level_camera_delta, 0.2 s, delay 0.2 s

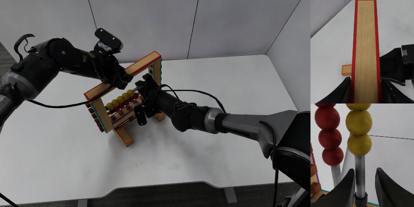R -56 521 401, -60 34 72, -22 -94 26, 22. L -95 435 382, 50 75 43, 65 0 -76, 31. Camera 704, -1 84 54, 100 1 0

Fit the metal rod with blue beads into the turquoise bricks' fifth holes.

R568511480479505489499 L499502499499500501469
